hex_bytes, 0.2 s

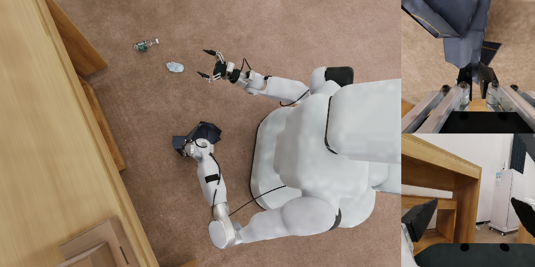R -3 938 488, -88 -42 21, 27 -10 96, 98. L -98 1301 150, -37 92 12, -2 12 -99, 12. Camera 1441, 0 98 18, 100 0 0

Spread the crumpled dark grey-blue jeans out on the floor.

80080080080080080000077676965D80D6AC84BFFF
